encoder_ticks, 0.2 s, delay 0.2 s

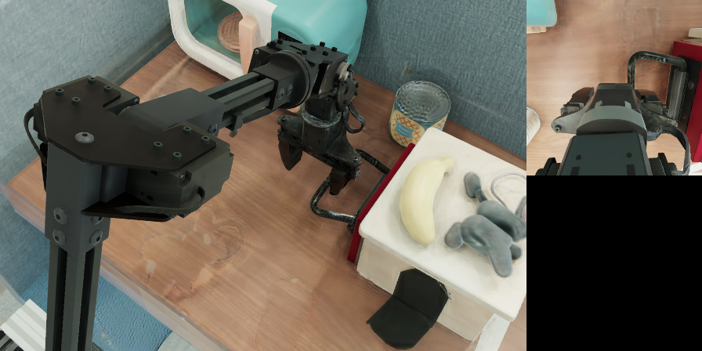R joints 6 25 5 0 57 2, 364 38 38, 0 -1 -100, 4 -100 1, 49. Camera 23 -168 597, 44 36 -82, 63 -77 0
2116,2330,2104,2048,2699,2066,49

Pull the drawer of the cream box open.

2253,2350,2059,2043,2730,2189,50
